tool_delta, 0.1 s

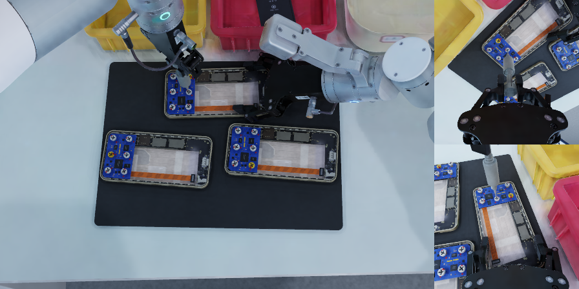R -22 837 370, -82 54 20, 24 -1 97, 63. L -115 744 369, 1 100 2, 72 0 -69, 15. Camera 861, -8 94 32, 100 8 0

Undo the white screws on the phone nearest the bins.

R497499500500499500499 L500500501501499486485
